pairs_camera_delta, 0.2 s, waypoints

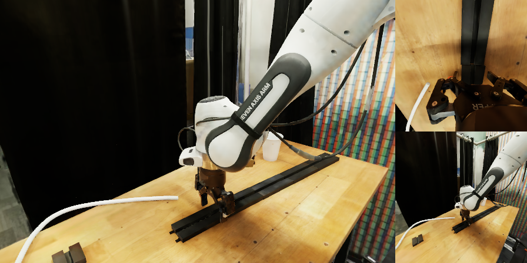R 47 241 692, 4 94 35, 57 26 -78, 84. Camera 482, -4 -94 -35

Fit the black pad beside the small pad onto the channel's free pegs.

position x=+4 y=+2 z=+6 rotation rx=+0.0 ry=-0.1 rz=+0.3 grip=-1
